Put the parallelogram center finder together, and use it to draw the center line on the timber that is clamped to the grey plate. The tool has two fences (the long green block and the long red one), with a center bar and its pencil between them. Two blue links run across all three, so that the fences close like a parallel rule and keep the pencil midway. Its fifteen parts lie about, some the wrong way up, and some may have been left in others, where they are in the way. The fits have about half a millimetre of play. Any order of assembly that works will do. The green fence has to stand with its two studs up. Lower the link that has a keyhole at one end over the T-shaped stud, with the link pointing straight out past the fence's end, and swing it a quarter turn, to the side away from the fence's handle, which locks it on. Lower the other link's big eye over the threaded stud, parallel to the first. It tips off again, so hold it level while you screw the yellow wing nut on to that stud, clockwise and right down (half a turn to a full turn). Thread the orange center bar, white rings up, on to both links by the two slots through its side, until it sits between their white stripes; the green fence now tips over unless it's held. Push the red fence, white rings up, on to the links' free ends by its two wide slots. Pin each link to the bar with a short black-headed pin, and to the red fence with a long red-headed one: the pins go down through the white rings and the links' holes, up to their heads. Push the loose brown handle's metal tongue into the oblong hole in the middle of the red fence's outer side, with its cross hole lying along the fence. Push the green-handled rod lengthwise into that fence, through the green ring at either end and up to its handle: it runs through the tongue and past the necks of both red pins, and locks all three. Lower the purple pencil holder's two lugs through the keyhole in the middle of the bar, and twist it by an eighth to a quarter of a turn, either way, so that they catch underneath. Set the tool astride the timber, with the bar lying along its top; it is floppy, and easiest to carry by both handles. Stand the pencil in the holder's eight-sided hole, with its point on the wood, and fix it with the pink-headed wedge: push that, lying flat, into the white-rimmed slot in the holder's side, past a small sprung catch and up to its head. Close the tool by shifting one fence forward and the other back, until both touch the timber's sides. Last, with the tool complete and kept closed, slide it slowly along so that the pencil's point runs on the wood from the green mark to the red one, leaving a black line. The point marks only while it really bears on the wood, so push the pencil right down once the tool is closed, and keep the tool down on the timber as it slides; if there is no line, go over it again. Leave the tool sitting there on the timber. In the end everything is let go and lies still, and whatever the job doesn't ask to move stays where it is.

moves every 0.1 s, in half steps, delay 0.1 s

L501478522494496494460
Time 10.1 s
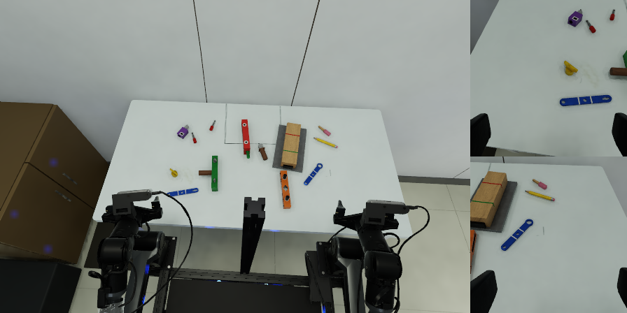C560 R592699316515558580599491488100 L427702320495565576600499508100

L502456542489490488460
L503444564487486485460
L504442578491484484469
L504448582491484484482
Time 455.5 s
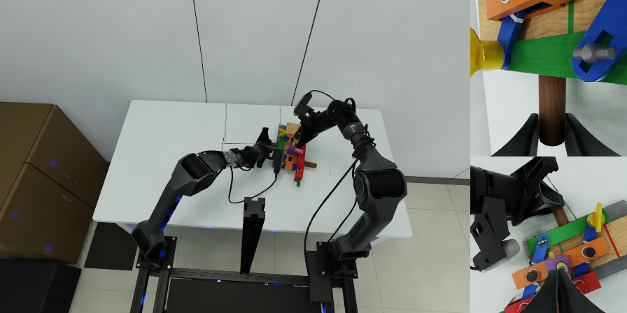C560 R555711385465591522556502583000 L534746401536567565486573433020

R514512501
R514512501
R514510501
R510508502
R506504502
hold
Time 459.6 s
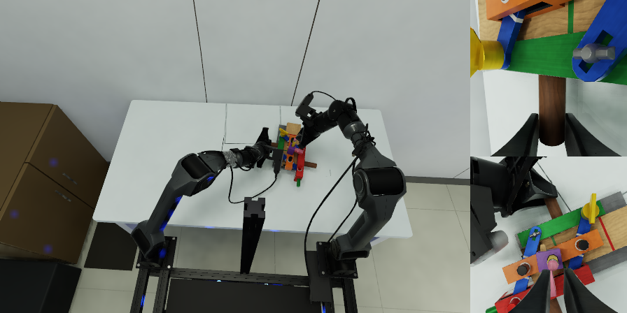C560 R559712386467592521555501584021 L534746401536567565486573433020

R545528476500478498508
R549554476500478498500
R547570474500478498500
R547576478502480498500
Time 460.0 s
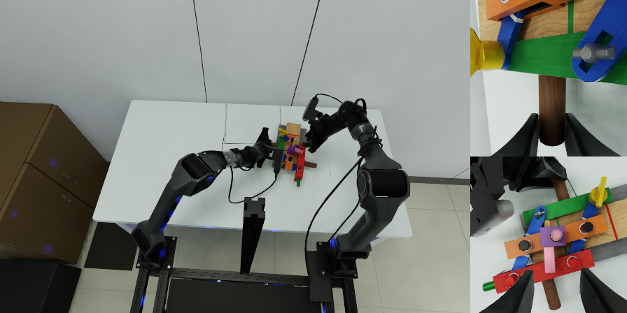C560 R565715382465592516545501590038 L534746401536567565486573433020

R543576480502482498500
R541578482500484500500
R537574482500484500500
R533566484500486500500
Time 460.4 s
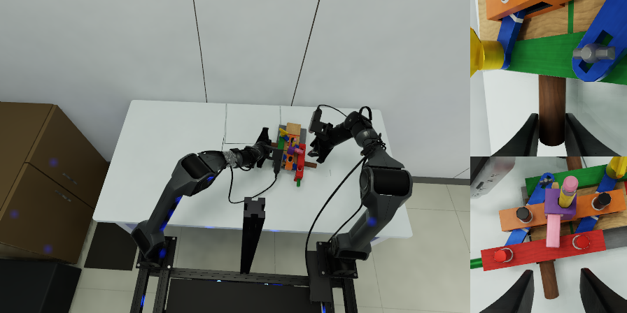C560 R572725378464592513535500594038 L534746401536567565486573433020

R527556487500488498500
R519540489498492498500
R515536489498494500500
R515534489498494500500
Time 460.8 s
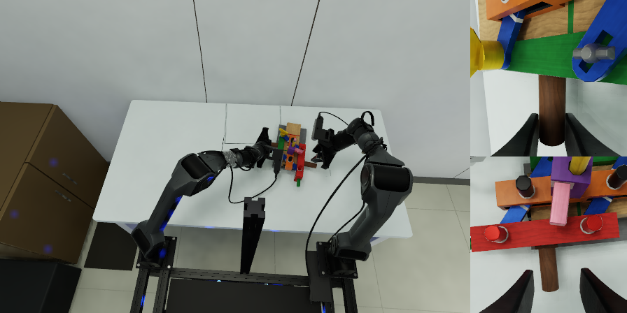C560 R576732376464592512529499596038 L534746401536567565486573433020

R514534489498492500500
R514532491498494500500
R512530491498494500500
R512530489498494500500
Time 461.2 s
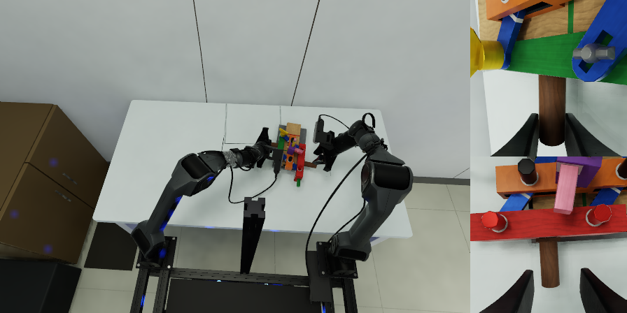C560 R578735376463592511525499597038 L534746401536567565486573433020

R512530489496494500500
R510526490
R508520492
R506516494
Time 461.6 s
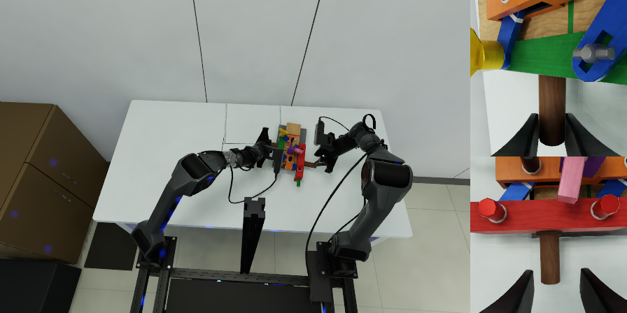C560 R579737375463593510523499597038 L534746401536567565486573433020

R504516494
R504516494
R504514494
R502512494
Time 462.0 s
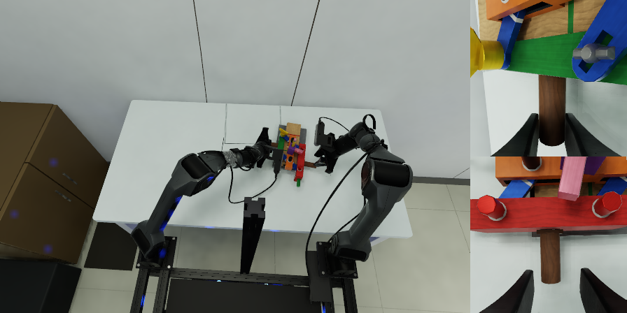C560 R579738375463593509522499597038 L534746401536567565486573433020

R500508496
R500504498
hold
hold
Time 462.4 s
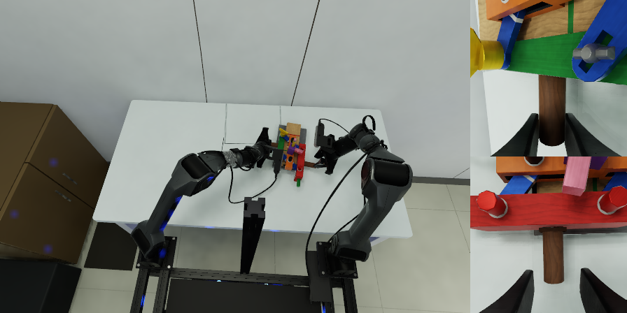C560 R579739374463593508522500597038 L534746401536567565486573433020

hold
R492512500
R484520499
R482522499500498498500
R484520501
R486518501
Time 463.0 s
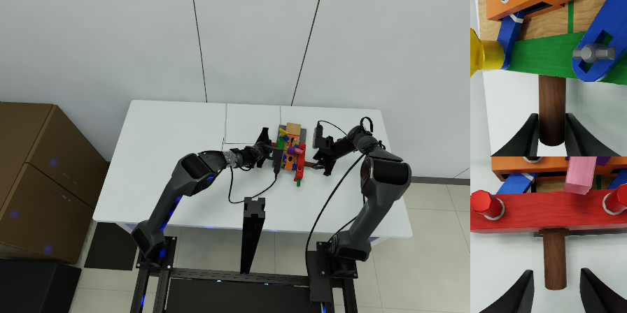C560 R578742374464593508523500597038 L534746401536567565486573433020

R488516503
R488516503
R486516503
R490512500
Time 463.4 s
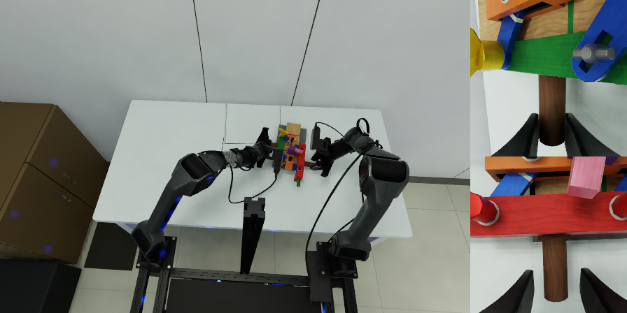C560 R577745375464593508523500597038 L534746401536567565486573433020

R490510500
R490510500
R492508500500498500494
R492504498500498500494
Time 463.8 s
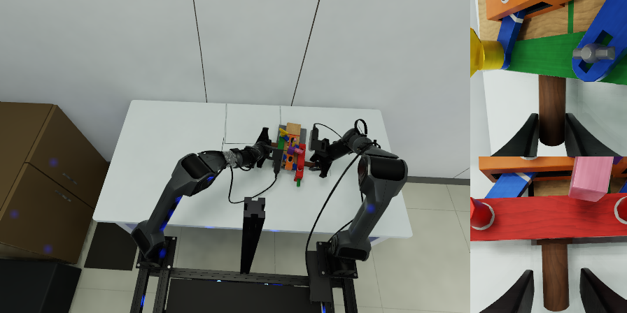C560 R576747375464593509523500597037 L534746401536567565486573433020

R494500498
R494500500
R494498500
R494498500
R496500500500498500468
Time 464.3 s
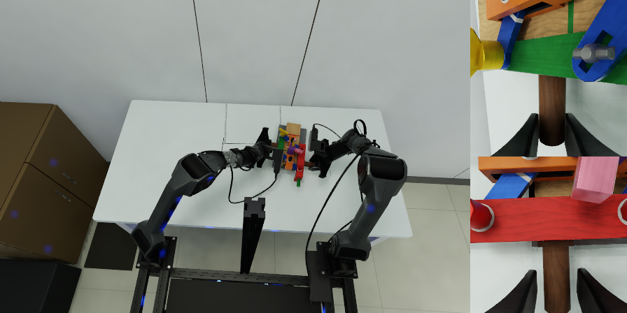C560 R576747375464593508523500597033 L534746401536567565486573433020

R498498500500498500468
R500498500500500500481
R500500500500500500481
R498500500500500500481
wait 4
R500500502 L500502502
R502500504504502500490 L498504506
R502500510 L500504510
R505500516 L501504516
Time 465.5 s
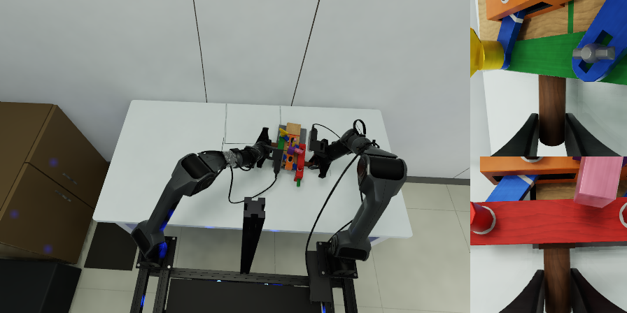C560 R576747375464593508522500597020 L534746401536567565486573433020

R507498520 L501504520
R509498524 L503504524
R509498528 L503504526
R509498530 L505504528
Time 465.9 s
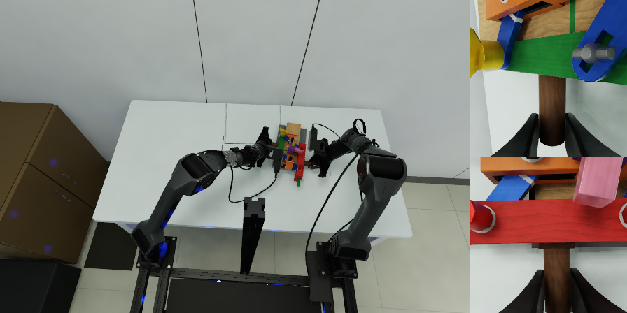C560 R576747375463593507521501598020 L535746402536567565485573433020

R509498530504504498490 L505504530
R509498530504504498490 L505504530
R509498530504506498490 L503504528
R509498530504504498490 L503504528
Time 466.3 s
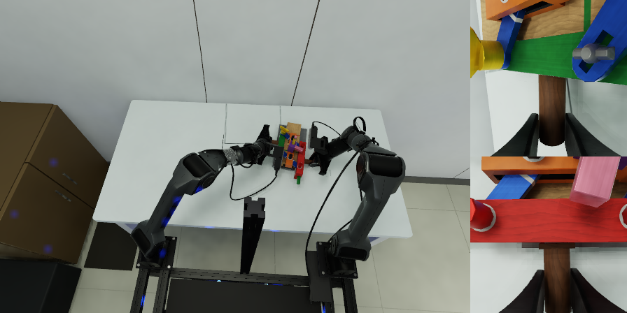C560 R576747378464593508521500598020 L535746404536567565484573433020

R509498526 L503504524
R507498520 L501504520
R507498518504506500490 L501506514
R507498516502506500490 L501506514
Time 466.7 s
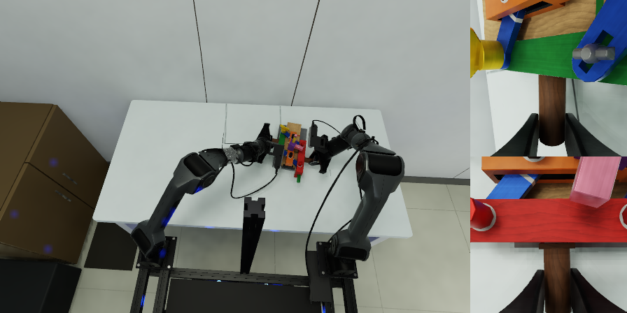C560 R577747379464593508521500598020 L536746406536567565484573433020

R507498516 L501506514
R507498516504506500490 L501506514
R507498514504506500490 L501506514
R505498512 L501506512
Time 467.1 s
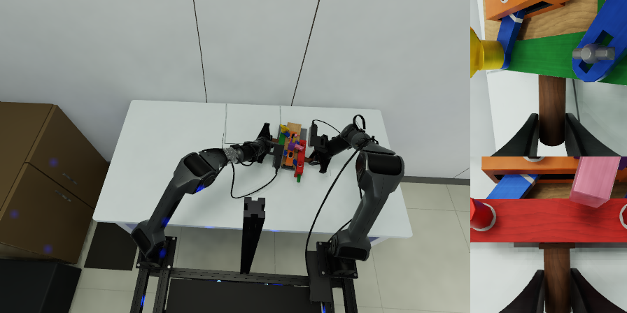C560 R577747379464593507521500598020 L536746406536567565484573433020

R505498512 L501506512
R503500512 L499506512
R502500506502502500490 L496506508500498500490
R502500502 L494504506
R504500508 L493506512
R507500516504502498490 L493508518
R507498520 L495508522
R507498522 L497506524
R509498524 L499506526
R509498522 L497508526
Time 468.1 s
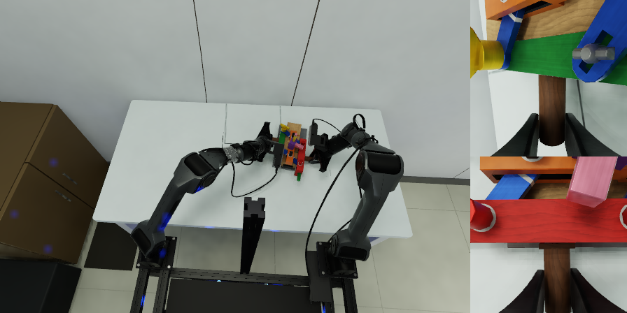C560 R577747381464593508521500598020 L536746407536567565484573434020

R507498522 L497508526
R507498520 L497508524
R507498520 L497506524
R507498520 L497508524
